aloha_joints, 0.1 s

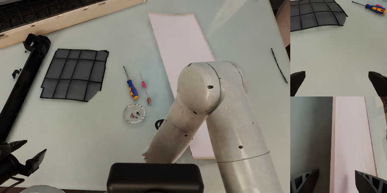R joints -159 105 116 -119 155 -22 -78, 366 -147 51, 70 -46 -55, 16 -65 74, 44. L joints 122 -80 -153 -121 1 29 -82, 246 401 104, 75 -33 -57, -38 -93 3, 80. Camera 0 13 852, 53 1 -85, 3 -100 1
[2.127, -1.396, -2.664, -2.108, 0.024, 0.511, -1.433, 1.00, -2.772, 1.833, 2.029, -2.071, 2.703, -0.386, -1.358, 0.55]

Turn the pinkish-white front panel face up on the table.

[2.127, -1.396, -2.664, -2.108, 0.024, 0.511, -1.433, 1.00, -2.772, 1.846, 2.017, -2.065, 2.721, -0.395, -1.345, 0.00]
